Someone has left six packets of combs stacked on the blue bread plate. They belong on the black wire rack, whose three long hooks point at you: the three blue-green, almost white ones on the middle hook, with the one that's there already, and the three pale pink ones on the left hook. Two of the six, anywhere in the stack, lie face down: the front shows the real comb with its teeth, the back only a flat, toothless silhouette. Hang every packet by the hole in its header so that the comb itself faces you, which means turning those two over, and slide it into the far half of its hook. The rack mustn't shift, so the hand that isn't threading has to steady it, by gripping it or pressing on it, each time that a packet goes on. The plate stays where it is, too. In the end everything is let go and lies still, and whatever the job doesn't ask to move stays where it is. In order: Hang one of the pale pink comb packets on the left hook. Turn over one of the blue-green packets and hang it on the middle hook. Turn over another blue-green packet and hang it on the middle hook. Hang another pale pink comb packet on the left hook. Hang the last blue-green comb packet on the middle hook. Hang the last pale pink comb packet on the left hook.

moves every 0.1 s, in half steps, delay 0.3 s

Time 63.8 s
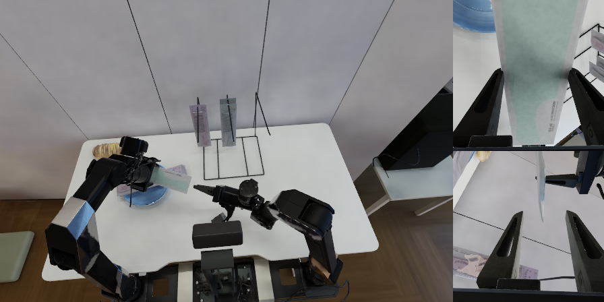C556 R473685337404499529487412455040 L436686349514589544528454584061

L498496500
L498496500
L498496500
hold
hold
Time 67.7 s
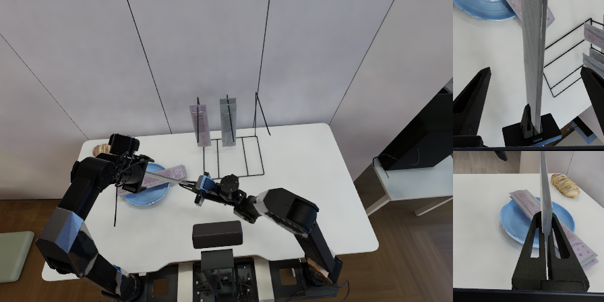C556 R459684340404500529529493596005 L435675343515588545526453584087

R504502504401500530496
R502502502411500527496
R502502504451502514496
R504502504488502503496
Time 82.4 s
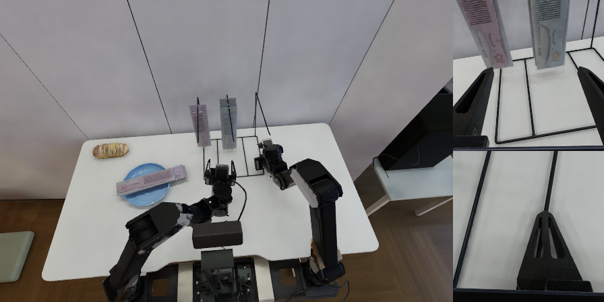C556 R536726394479559578597502525000 L491692365503510599599512496082

R517572463475500490500 L399504505470512540500
R515572463475500490500 L405508506469512539500
R515572463475500490500 L407504502465514537500
R515572463475500490500 L409498502465516535500
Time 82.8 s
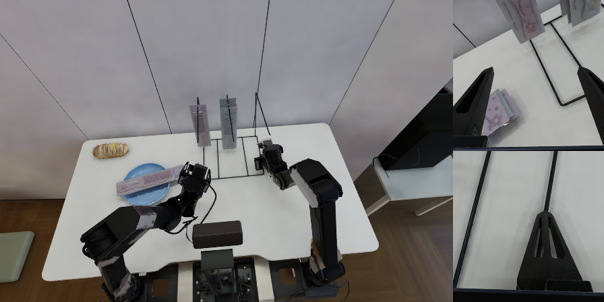C556 R536726394479559578597502525000 L470696363510533594590536477082

R515572463477500490500 L408492494463516531500
R517572463477500490500 L411494486460516527500
R515572463475500490500 L413494481456518524500
R515572463475500490500 L416494479454518522500
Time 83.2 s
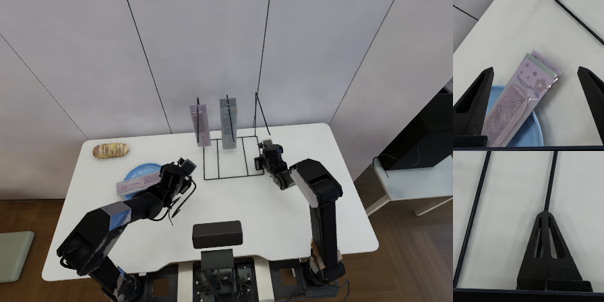C556 R536726394479559578597502525000 L454701362509560579572551453082

R515572463475500490500 L421498485452516518500
R515572463475500490500 L426508492448516518500
R515572463475500490500 L433526506446516517500
R515572463475500490500 L438540517444516517500
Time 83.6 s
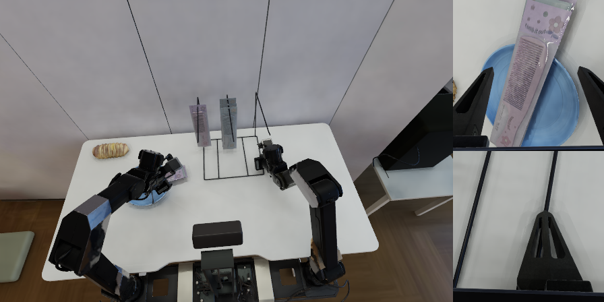C556 R536726394479559578597502525000 L438701356508583555553543427082

R517572463475500490500 L446550515447514511500
R517572463475500490500 L455556512451512508500
R515572463475500490500 L471560514463506505500
R515572463475500490500 L482562519476502502500
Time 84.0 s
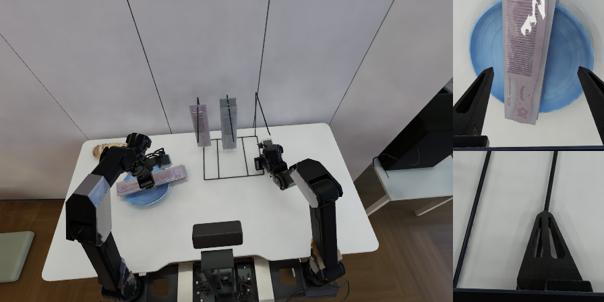C556 R536726394479559578597502525000 L427702355503596527538524411082

R515572463475500490500 L493554513486500501500
R515572463475500490500 L497542510492500501500
R515572463475500490500 L499528508
R515572463475500490500 L499520506
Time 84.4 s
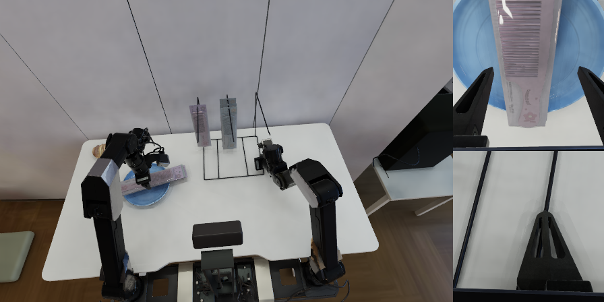C556 R536726394479559578597502525000 L421712357501600503531503405082

R515572463475500490500 L500516502
R515572463475500490500 L500512502
R515572463475500490500 L498508500
R515572463475500490500 L498506500
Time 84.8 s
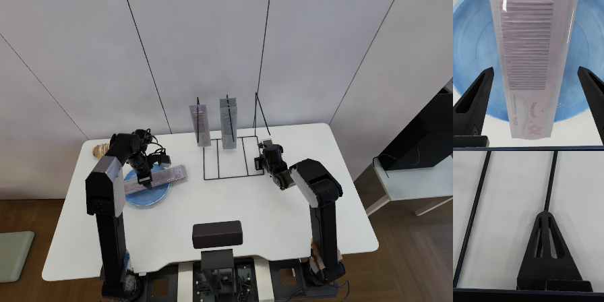C556 R536726394479559578597502525000 L421716359500600502531501405082

R515572463477500490500 L500504500
R517572463475500490500
R515572463475500490500
R515572463475500490500
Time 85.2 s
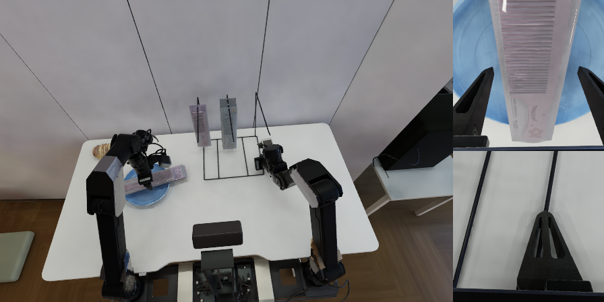C556 R536726394479559578597502525000 L421717359500600501531501405082

R515572463475500490500
R515572463475500490500
R515572463475500490500
R515572463475500490500 L500500500500500500477
R515572463475500490500 L500500500500500500477
R515572463475500490500 L500500500500500500460
R517572463475500490500 L500500500500500500460
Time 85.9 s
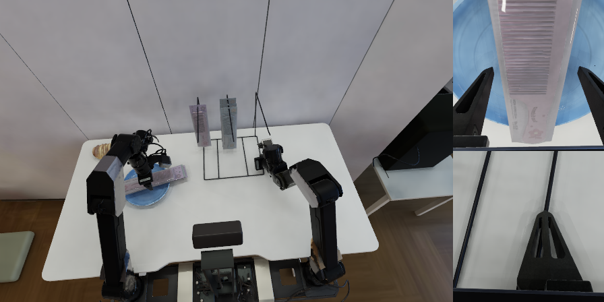C556 R536726394479559578597502525000 L421717359500600501531501405082

R515572463475500490500 L500500500500500500460
R515572463477500490500 L500500500500500500460
R515572463477500490500 L500500500500500500460
R515572463475500490500
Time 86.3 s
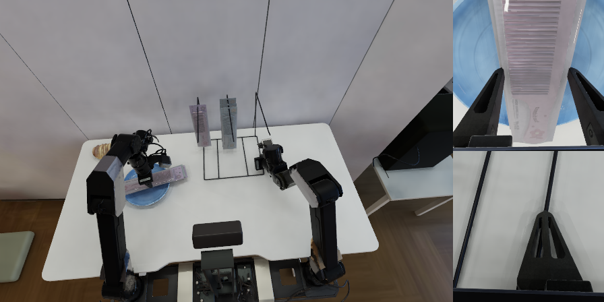C556 R536726394479559578597502525000 L421717359500600501531501405061

R515572463475500490500
R515572463475500490500
R515572463475500490500
R515572463475500490500
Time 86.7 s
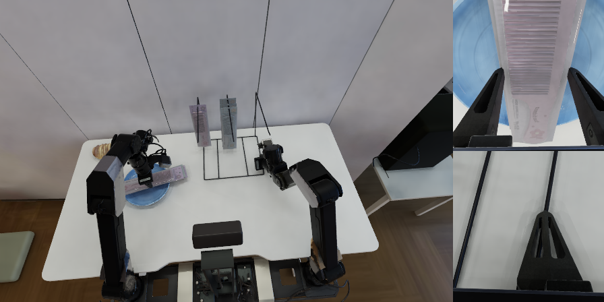C556 R536726394479559578597502525000 L421717359500600501531501405061

R517572463475500490500 L502480498504498500490
R515572463475500490500 L504462498510496499490
R515572463475500490500 L513434491524488496490
R515572463475500490500 L521408488541480493490
R515572463475500490500 L530402475549474490490
R515572463475500490500 L535404469553470487490
R515572463475500490500 L541420469556472485490
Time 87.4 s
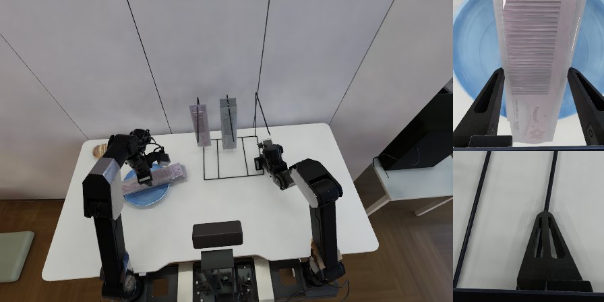C556 R536726394479559578597502525000 L422713359501600506536505407060

R517572463475500490500 L546432478558472485490
R515572463475500490500 L554446483556474485490
R515572463475500490500 L559454487554476485490
R517572463475500490500 L563460487552478478490
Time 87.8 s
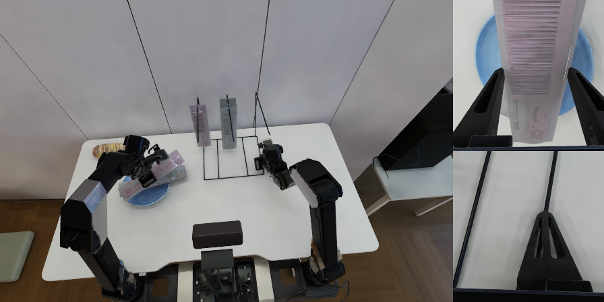C556 R536726394479559578597502525000 L429699356504591541560531426060

R515572463475500490500 L565464488550480474490
R515572463475500490500 L562464481549480470490
R515572463477500490500 L560464475545482468490
R515572463477500490500 L559466471543484464490
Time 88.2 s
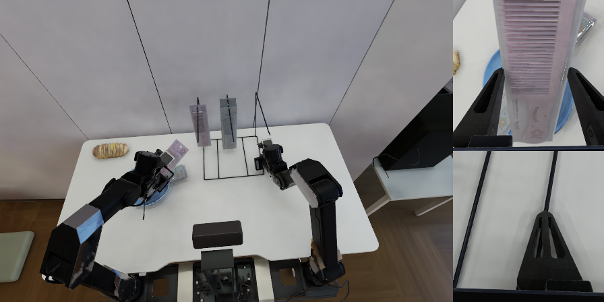C556 R536726394479559578597502525000 L439692356502571571578544455060

R515572463475500490500 L557466469541486461490
R515572463475500490500 L553468464540488459490
R515572463475500490500 L553468464538490457490
R515572463475500490500 L563474471538490457490
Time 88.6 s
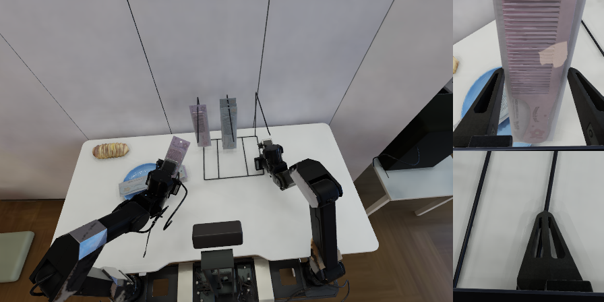C556 R536726394479559578597502525000 L449685353502545589592534481060

R517572463475500490500 L572482480537488461490
R517572463475500490500 L586514503528490480490
R515572463475500490500 L596542522518490496490
R515572463475500490500 L581554535508490505490
